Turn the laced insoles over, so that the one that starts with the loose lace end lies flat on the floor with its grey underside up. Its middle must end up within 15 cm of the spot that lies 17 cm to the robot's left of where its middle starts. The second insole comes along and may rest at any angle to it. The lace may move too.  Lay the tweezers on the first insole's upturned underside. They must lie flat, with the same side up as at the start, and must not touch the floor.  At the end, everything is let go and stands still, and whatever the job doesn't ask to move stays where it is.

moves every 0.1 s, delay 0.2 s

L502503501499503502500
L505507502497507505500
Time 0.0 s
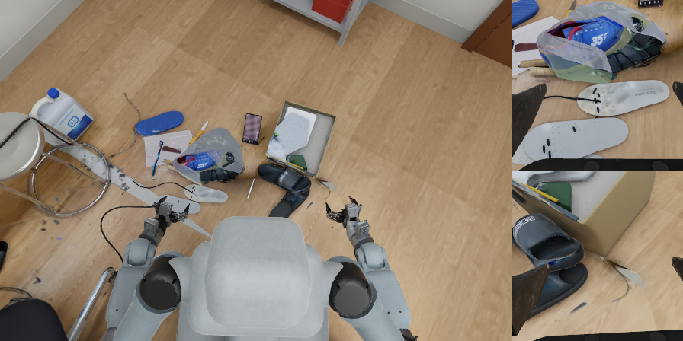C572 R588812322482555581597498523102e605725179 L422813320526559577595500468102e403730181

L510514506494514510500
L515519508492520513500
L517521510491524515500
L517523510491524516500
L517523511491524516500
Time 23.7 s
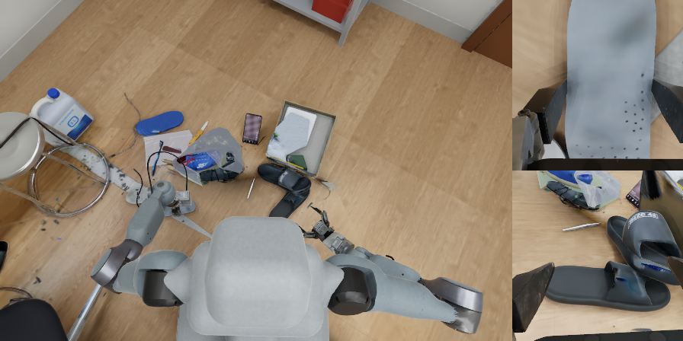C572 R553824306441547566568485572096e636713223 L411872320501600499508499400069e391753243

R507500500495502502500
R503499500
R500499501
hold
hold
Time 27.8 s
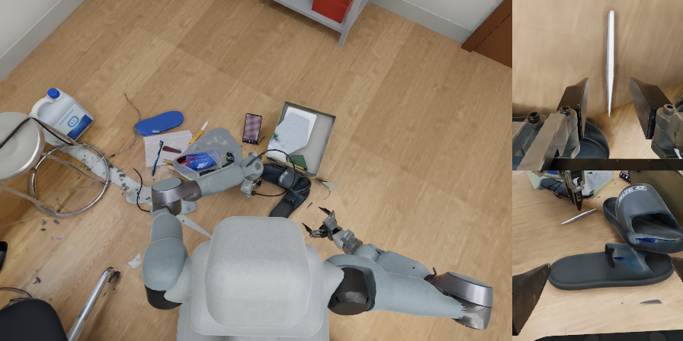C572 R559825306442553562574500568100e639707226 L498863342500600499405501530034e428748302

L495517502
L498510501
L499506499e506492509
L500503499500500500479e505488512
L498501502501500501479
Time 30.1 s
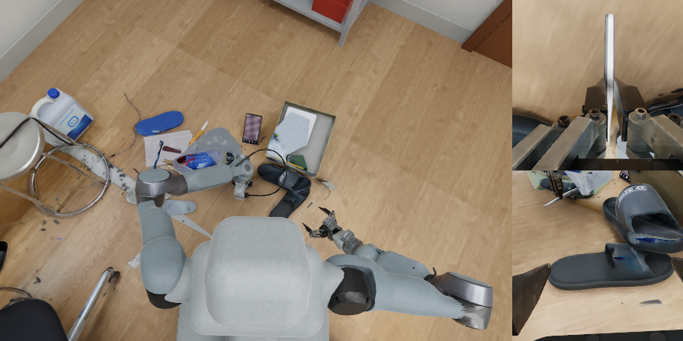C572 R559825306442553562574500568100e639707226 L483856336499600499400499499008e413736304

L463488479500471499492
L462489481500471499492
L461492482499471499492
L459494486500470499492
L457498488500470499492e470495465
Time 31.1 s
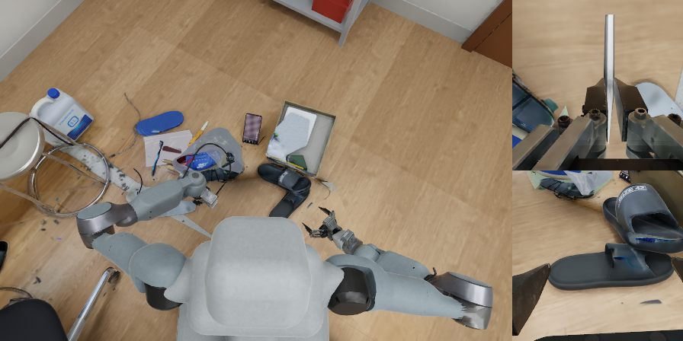C572 R559825306442553562574500568100e639707226 L442852323500600499450499413008e381730275

L448509494500471500492
L445512494500472501492
L451518496500482501492e494500481
L461523499500492501492e500506488
L476519499500497500492
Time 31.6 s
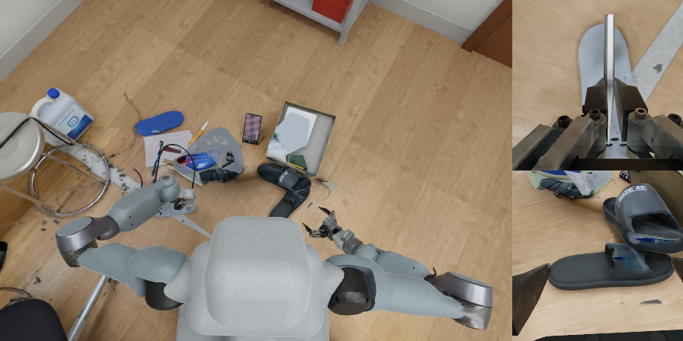C572 R559825306442553562574500568100e639707226 L417856320501600499497499400008e373725263

L484513500
L494505502
L499502501
L502500501
L502500501
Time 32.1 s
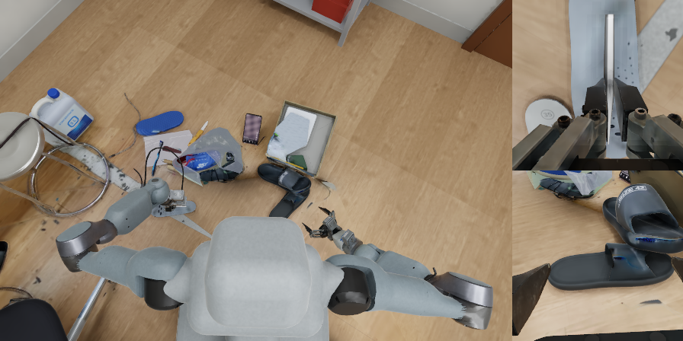C572 R559825306442553562574500568100e639707226 L407862319501600499501499400008e373727260

L502500501
L502500501
hold
hold
hold
hold
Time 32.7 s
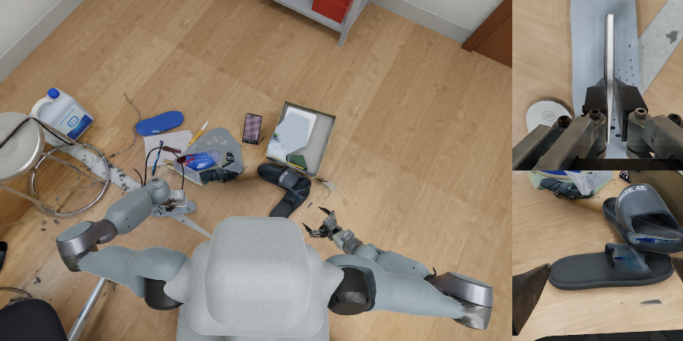C572 R559825306442553562574500568100e639707226 L408862319501600499501499400008e374727260

L500505500
L500511501
L500515500
L499517500
L498515499
L498513498
L497509498
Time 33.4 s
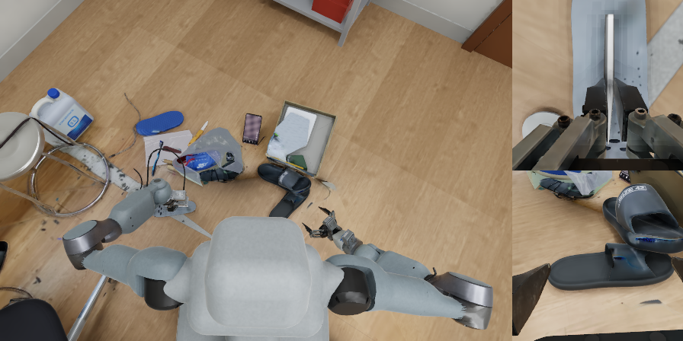C572 R559825306442553562574500568100e639707226 L409868320502600500502500400008e376730261

L498506498
L499503499
hold
hold
hold
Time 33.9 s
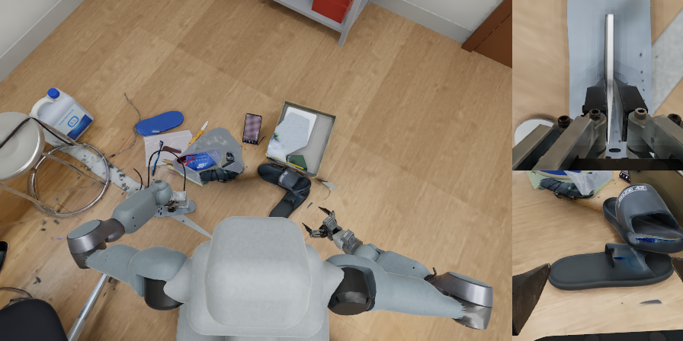C572 R559825306442553562574500568100e639707226 L408871320501600499502499400008e377732262

L499500499500501500516
L500500499500501500516
L500491499500500501523
L499482500500500501513
L505462501501496497521
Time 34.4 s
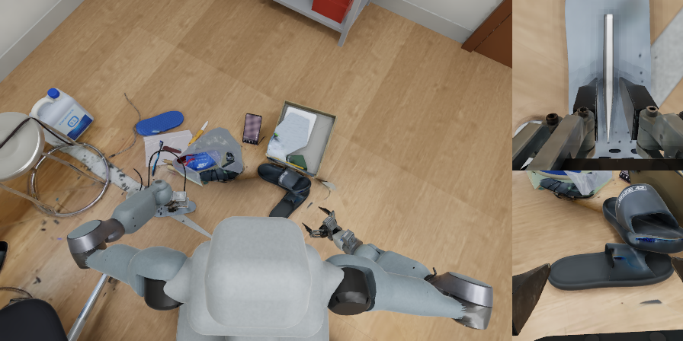C572 R559825306442553562574500568100e639707226 L408871320501600499501499400021e376731261

L509446503502492493515
L514445503503485489524
L521452501503480485516
L518462499503482487519
L513468500503485490511
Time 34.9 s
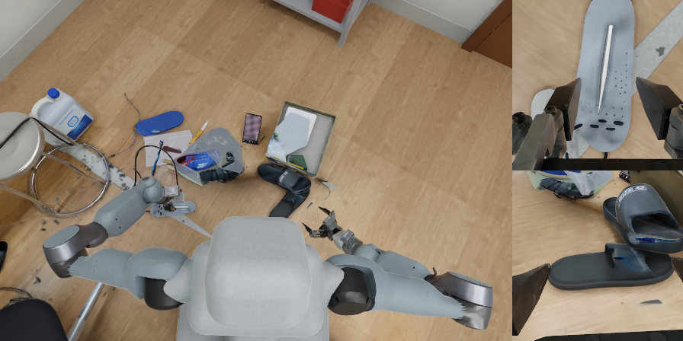C572 R559825306442553562574500568100e639707226 L411851320512599503519500402051e369719256

L511479500502490493510
L506487500501494496505
L504493500500497498500
L501497500
L502499500
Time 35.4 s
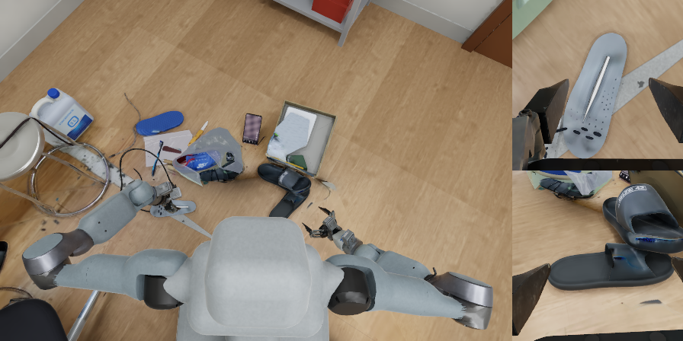C572 R559825306442553562574500568100e639707226 L416839320524597510539500408068e365709249

L501499500
L501499501
L501498501
hold
hold
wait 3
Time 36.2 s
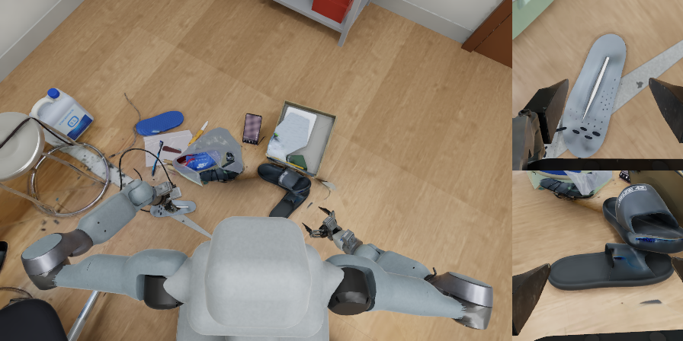C572 R559825306442553562574500568100e639707226 L416838320524597510540499408068e365709249

hold
hold
hold
hold
hold
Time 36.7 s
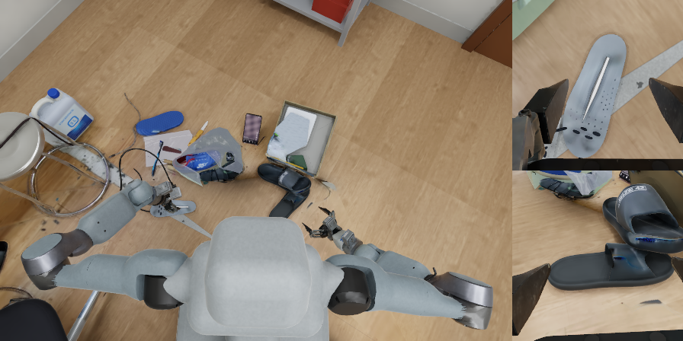C572 R559825306442553562574500568100e639707226 L416838320524597510540499408068e365709249

hold
hold
hold
hold
hold
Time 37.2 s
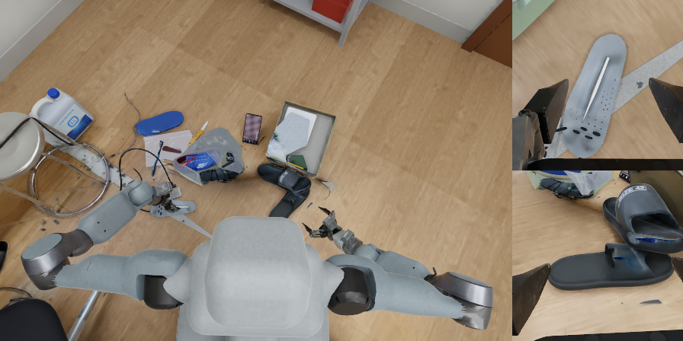C572 R559825306442553562574500568100e639707226 L416838320524597510540499408068e365709249

done
